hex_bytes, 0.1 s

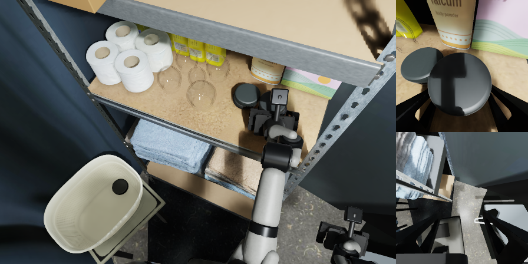R 378 961 137, 15 83 54, 96 0 -28, 89. L 171 728 438, 12 54 83, 99 0 -14, 88. Base. Camera 743, -6 88 46, 100 7 0

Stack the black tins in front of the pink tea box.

80080080080080080002980B8018007FF80C7FE1B6800800800
